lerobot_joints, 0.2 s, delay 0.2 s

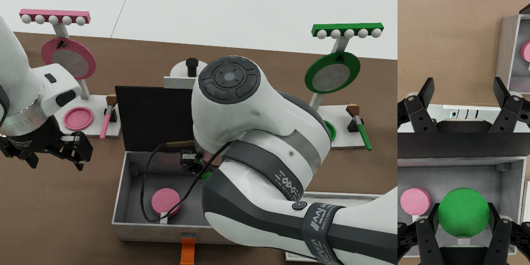R joints 35 -2 13 -129 -12 135 56, 377 -13 130, 20 -1 -98, 3 -100 1, 65. L joints -18 -37 -7 -152 -2 119 -21, 342 288 178, 6 2 -100, 4 -100 -2, 84. Camera 36 4 733, 59 4 -81, 9 -100 1
{"right_j1.pos": 35.4, "right_j2.pos": -2.2, "right_j3.pos": 13.1, "right_j4.pos": -129.5, "right_j5.pos": -12.4, "right_j6.pos": 134.8, "right_j7.pos": 55.9, "right_grip.pos": 74, "left_j1.pos": -18.2, "left_j2.pos": -37.5, "left_j3.pos": -7.4, "left_j4.pos": -152.2, "left_j5.pos": -2.4, "left_j6.pos": 119.4, "left_j7.pos": -21.0, "left_grip.pos": 96}

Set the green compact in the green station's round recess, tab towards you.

{"right_j1.pos": 33.9, "right_j2.pos": -11.4, "right_j3.pos": 9.4, "right_j4.pos": -133.9, "right_j5.pos": -7.7, "right_j6.pos": 131.1, "right_j7.pos": 45.9, "right_grip.pos": 27, "left_j1.pos": -20.4, "left_j2.pos": -32.2, "left_j3.pos": -13.4, "left_j4.pos": -150.2, "left_j5.pos": -4.6, "left_j6.pos": 124.5, "left_j7.pos": -27.9, "left_grip.pos": 100}
